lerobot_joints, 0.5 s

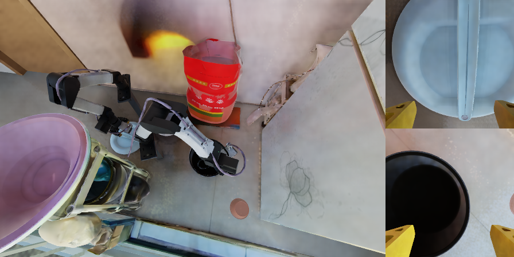R joints -36 121 68 -26 -16 -57, 288 -471 255, 33 4 -94, 13 -99 0, 73. L joints -123 142 32 18 -1 -88, -141 61 112, 3 1 -100, -76 -65 -3, 73. Camera 103 -595 1050, 17 41 -90, 88 -47 -5
{"right_j1.pos": -36.0, "right_j2.pos": 121.3, "right_j3.pos": 68.0, "right_j4.pos": -26.2, "right_j5.pos": -16.2, "right_j6.pos": -56.7, "right_grip.pos": 78, "left_j1.pos": -122.8, "left_j2.pos": 141.7, "left_j3.pos": 32.1, "left_j4.pos": 17.8, "left_j5.pos": -0.6, "left_j6.pos": -88.1, "left_grip.pos": 77}

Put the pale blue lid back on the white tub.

{"right_j1.pos": -36.0, "right_j2.pos": 121.3, "right_j3.pos": 68.0, "right_j4.pos": -26.2, "right_j5.pos": -16.2, "right_j6.pos": -56.7, "right_grip.pos": 78, "left_j1.pos": -124.1, "left_j2.pos": 142.2, "left_j3.pos": 32.7, "left_j4.pos": 18.1, "left_j5.pos": 0.8, "left_j6.pos": -88.9, "left_grip.pos": 78}
